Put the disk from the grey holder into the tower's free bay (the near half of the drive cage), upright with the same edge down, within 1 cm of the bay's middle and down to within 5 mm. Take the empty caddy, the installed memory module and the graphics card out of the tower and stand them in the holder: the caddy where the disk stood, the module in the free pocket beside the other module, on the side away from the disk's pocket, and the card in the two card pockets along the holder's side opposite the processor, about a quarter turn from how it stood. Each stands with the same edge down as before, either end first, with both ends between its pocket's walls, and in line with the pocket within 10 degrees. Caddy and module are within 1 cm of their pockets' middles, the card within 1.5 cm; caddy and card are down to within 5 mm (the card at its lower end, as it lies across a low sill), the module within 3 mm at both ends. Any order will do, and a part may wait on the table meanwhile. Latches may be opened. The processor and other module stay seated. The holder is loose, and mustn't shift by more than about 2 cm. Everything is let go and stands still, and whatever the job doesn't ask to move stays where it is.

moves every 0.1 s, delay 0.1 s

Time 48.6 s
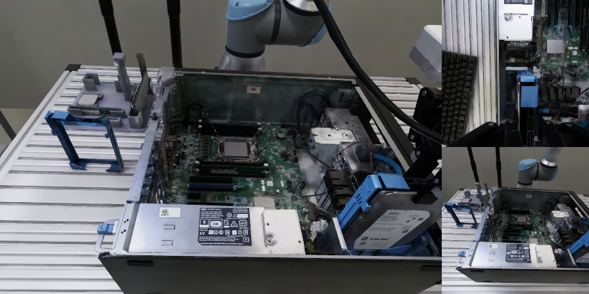C546 R559566293500600501503499600024

R500518500
R500517500
R500516501
R500513501
R500512501
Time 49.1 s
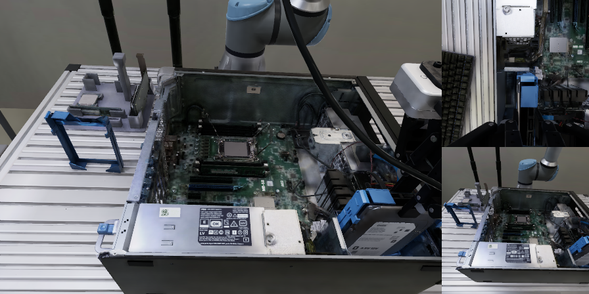C546 R559573293500600501503499600024

R500512500
R500512501
R500511500
R500510501
R500509500
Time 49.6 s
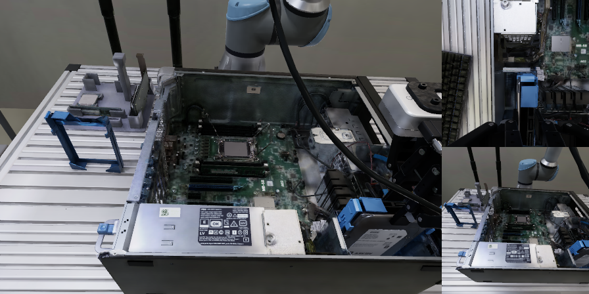C546 R559578293500600501503499600024

R500508501
R500508500
R500507501
R500507501
R500506501
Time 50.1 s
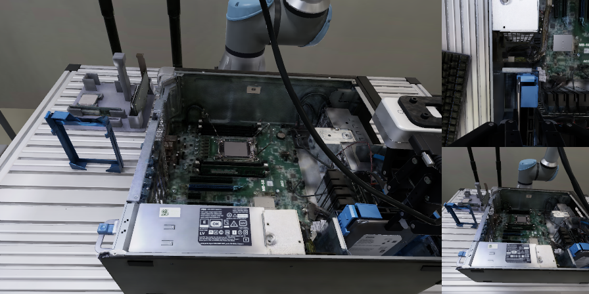C546 R559581293500600501503499600024

R500506501
R500504500
R500504501
R500504500
R500504500
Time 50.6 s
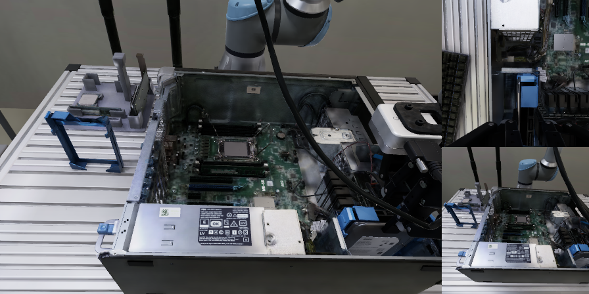C546 R559583293500600501503499600024

R500504500
R500504501
R500504501
R500504501
R500504501
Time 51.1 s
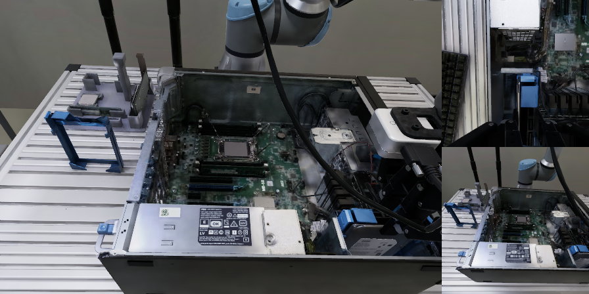C546 R559584293500600501503499600024

R500504501
R500504500
R500504500
R500503501
R500502501
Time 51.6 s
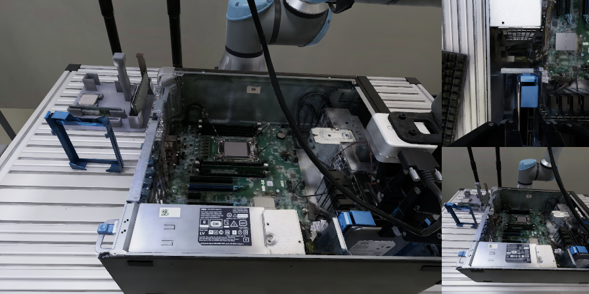C546 R559585293500600501503499600024

hold
hold
R500500500499500500514
R500500500499500500508
R500499501500500500508
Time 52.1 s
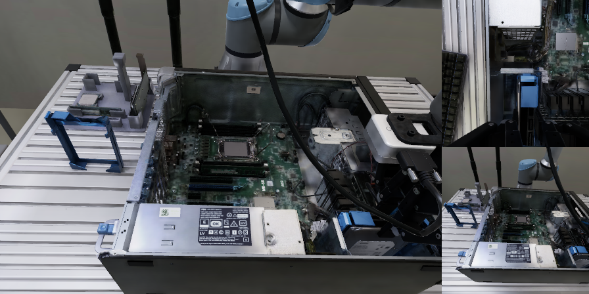C546 R559586293500600500503500600027

hold
R500492500
R500487499
R500484500
R500487500
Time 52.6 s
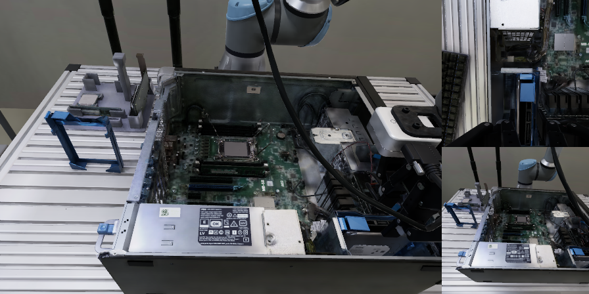C546 R559583293500600501503499600032

R500489500
R500493500
R500496500
hold
hold
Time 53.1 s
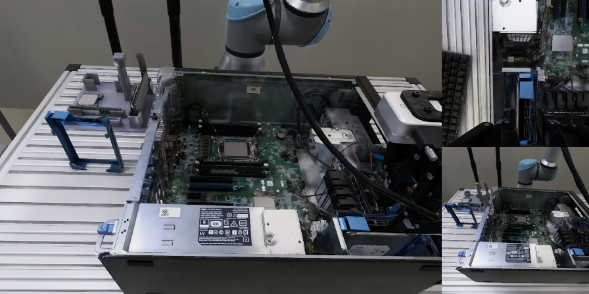C546 R559580294500600501503499600032

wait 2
R481498511
R441497539
R410499567
R421501566
R461502537
R490501511
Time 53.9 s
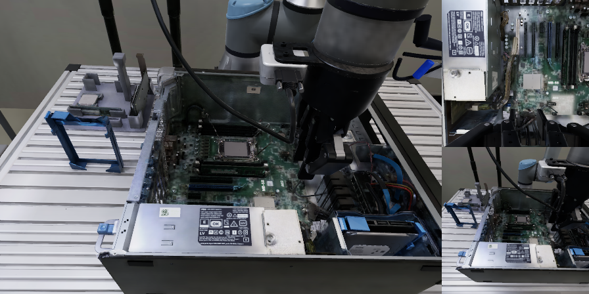C546 R534579314500600501503499600032

hold
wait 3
R494508504
R480527515
R465549532
R456564549
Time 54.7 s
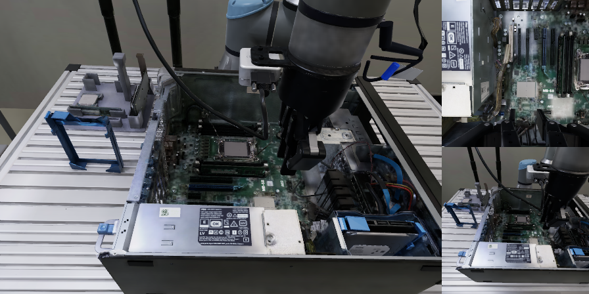C546 R529585318500600501503499600032

R459566558
R469556556
R482537540
R492516519
R498504504
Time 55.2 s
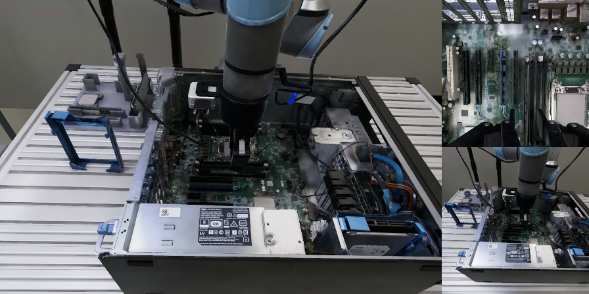C546 R515608340500600501503499600032

hold
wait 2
R500502499500500500491
R500503499500500500491
R500505500500500500491
R500506501
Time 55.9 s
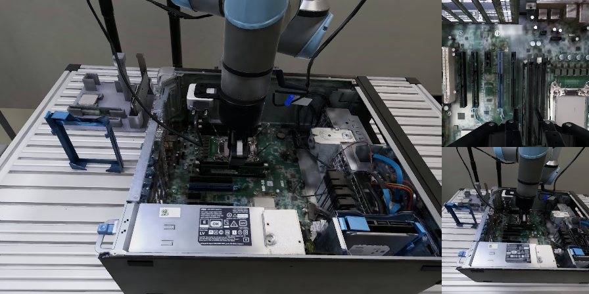C546 R514610340500600500503500600023

R500506501
R500505500
R500505500
R501505501
R501505501
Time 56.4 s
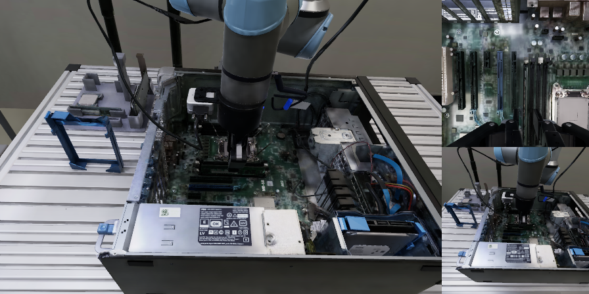C546 R514612340500600500503500600023

R501504501
R500504501
R500503501
R500504501
R500504501
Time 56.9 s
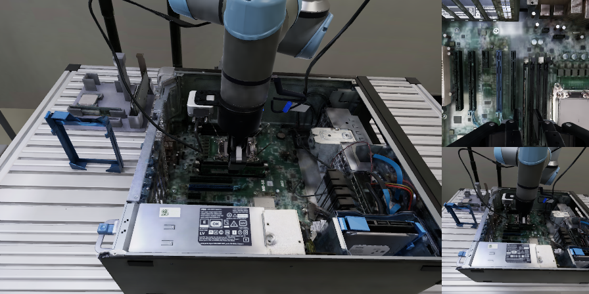C546 R514613340500600500503500600023

R500504501
R500503501
R500504501
R500504501
R500503500
